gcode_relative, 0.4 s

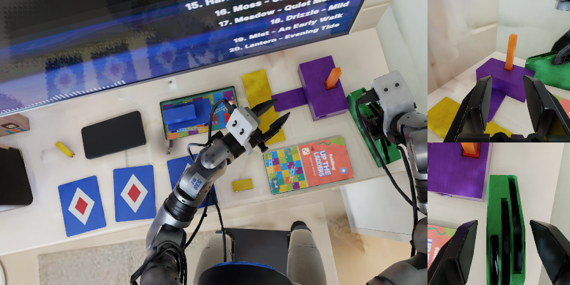R 361 -231 78, 46 21 -86, 41 -91 0, 53. L 359 -44 109, 64 -77 -9, -76 -64 10, 33. Camera 156 -6 850, 18 12 -98, 3 -99 -12

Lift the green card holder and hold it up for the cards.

T1 G91 G1 X5.2 Y2.3 Z-10.4 A0.0 B-0.1 C0.1 S54.2
T2 G91 G1 X0.0 Y0.0 Z0.0 A0.0 B0.0 C0.0 S34.3
